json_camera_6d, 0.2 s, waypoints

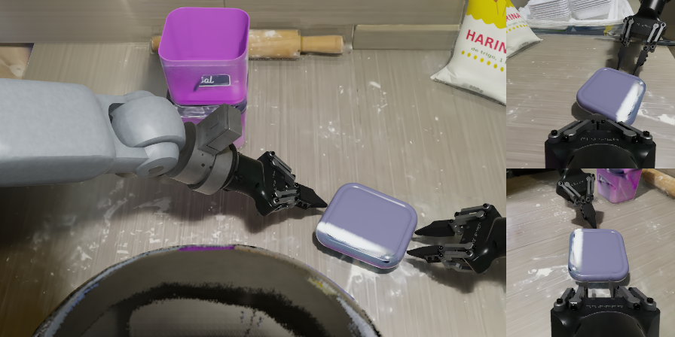R 228 103 901, -63 13 77, 46 -73 51, 33. L 101 52 938, 80 31 52, 6 82 -57, 0. Camera 845, -2 -58 -82
{"right": {"position": [0.228, 0.103, 0.901], "rotation": [-0.626, -0.672, -0.396, 0.461, -0.728, 0.507], "gripper": 0.033}, "left": {"position": [0.101, 0.052, 0.938], "rotation": [0.599, -0.487, -0.636, 0.057, 0.818, -0.573], "gripper": 0.000}}

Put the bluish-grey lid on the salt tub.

{"right": {"position": [0.207, 0.063, 0.880], "rotation": [-0.633, -0.649, -0.422, 0.423, -0.746, 0.514], "gripper": 0.033}, "left": {"position": [0.085, 0.024, 0.914], "rotation": [0.591, -0.505, -0.629, 0.074, 0.811, -0.581], "gripper": 0.000}}
